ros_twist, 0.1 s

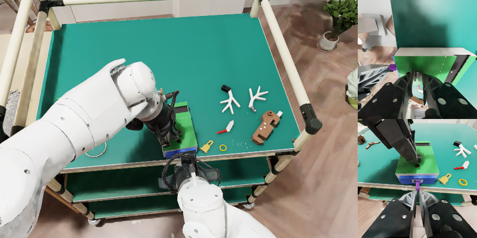R 466 -34 26, 69 7 -72, 9 -100 -1, 8. L 543 -25 59, 4 -40 -91, 100 10 0, 17. Camera 179 6 746, 51 -5 -86, -9 -100 1

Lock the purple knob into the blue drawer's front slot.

right_twist: {linear: {x: 0.006, y: 0.000, z: 0.000}, angular: {x: 0.00, y: 0.00, z: 0.00}}
right_gripper: {position: 0.000}
left_twist: {linear: {x: 0.000, y: 0.000, z: 0.000}, angular: {x: 0.00, y: 0.00, z: 0.00}}
left_gripper: {position: 0.000}
